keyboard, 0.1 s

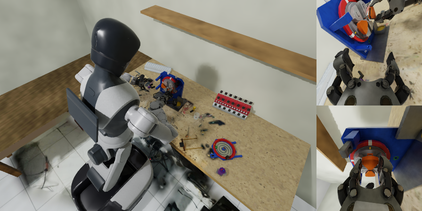R 118 999 979, 61 0 80, 0 100 0, 48. L -66 1026 1077, 96 17 -22, -27 44 -86, 99. Camera 1164, 0 77 63, 100 0 0

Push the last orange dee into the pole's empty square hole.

R> d2 w3 x45
